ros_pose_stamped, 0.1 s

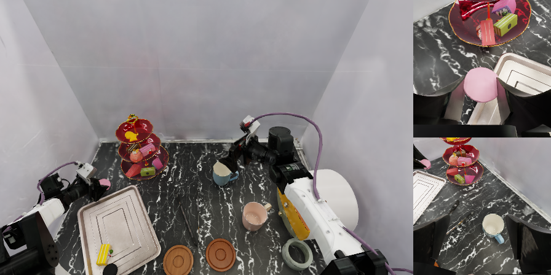R 424 -114 311, 60 77 -22, 79 -62 -1, 94. L 419 408 98, 79 -49 -38, -55 -84 -6, 45. Camera -52 -33 857, 70 0 -71, 0 -100 0
right_pose: {position: {x: 0.4238, y: -0.1139, z: 0.3107}, orientation: {x: -0.703, y: -0.340, z: -0.561, w: 0.276}}
right_gripper: {position: 0.0936}
left_pose: {position: {x: 0.4191, y: 0.4075, z: 0.0975}, orientation: {x: 0.790, y: -0.254, z: 0.542, w: 0.134}}
left_gripper: {position: 0.0451}

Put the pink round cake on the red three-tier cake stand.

right_pose: {position: {x: 0.4238, y: -0.1139, z: 0.3107}, orientation: {x: -0.703, y: -0.340, z: -0.560, w: 0.276}}
right_gripper: {position: 0.0940}
left_pose: {position: {x: 0.4415, y: 0.3993, z: 0.1009}, orientation: {x: 0.747, y: -0.242, z: 0.596, w: 0.168}}
left_gripper: {position: 0.0000}
